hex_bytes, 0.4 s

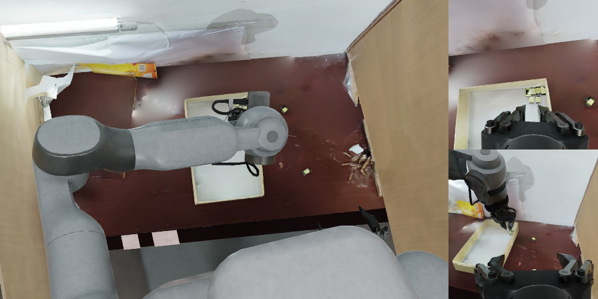R 228 1118 57, -32 51 80, 93 2 36, 89. L 43 1287 309, -11 92 38, 99 11 2, 22. Camera 1340, 0 99 17, 100 0 0

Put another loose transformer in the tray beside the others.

8008008008008008000006B29D15E06D3796AA5BC9
